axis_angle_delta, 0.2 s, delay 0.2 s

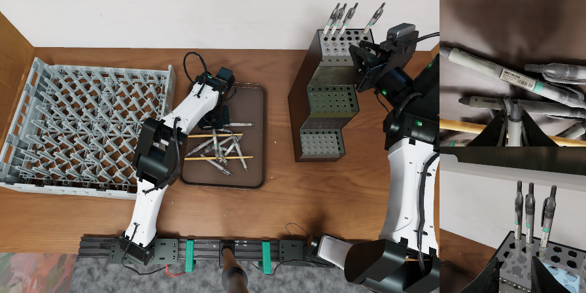R 437 -278 405, 89 42 -16, 42 -91 -1, 22. L 398 53 44, -4 0 -100, 13 -99 -1, 10. Camera 24 19 906, 34 1 -94, 2 -100 -1

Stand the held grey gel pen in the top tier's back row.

right position: -1.6 2.5 -1.8; rotation: -0.87 -0.49 0.08 9.0; gripper: 2.2
left position: 0.1 -0.1 0.4; rotation: -0.28 -0.96 0.00 0.8; gripper: 0.0
